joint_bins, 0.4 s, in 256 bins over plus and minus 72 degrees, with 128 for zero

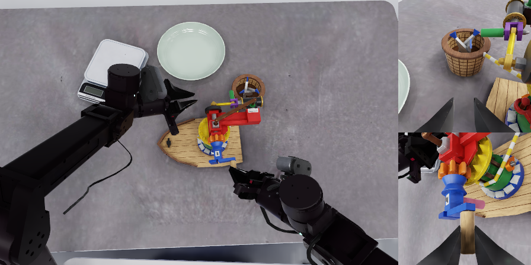R joints 41 66 32 3 -4 56, 261 -65 142, 58 61 -54, 4 -68 -73, 12. L joints -18 116 74 7 44 29, 452 32 107, 32 -85 -42, -94 -35 1, 18. Camera 148 13 748, 32 0 -95, 0 -100 0

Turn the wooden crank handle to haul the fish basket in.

129 135 122 140 129 129 0 128 128 128 128 128 128 53
